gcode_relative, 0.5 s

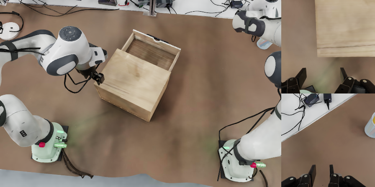R 740 -541 221, 40 -10 -91, -52 -84 -13, 32. L 242 265 292, 1 0 -100, -37 -93 0, 70. Camera -174 1 1164, 39 3 -92, 9 -100 1

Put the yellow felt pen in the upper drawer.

T1 G91 G1 X42.9 Y-115.1 Z-15.0 A-18.5 B-9.0 C-20.1 S31.8
T2 G91 G1 X0.2 Y-0.5 Z0.2 A0.0 B0.0 C0.0 S70.1
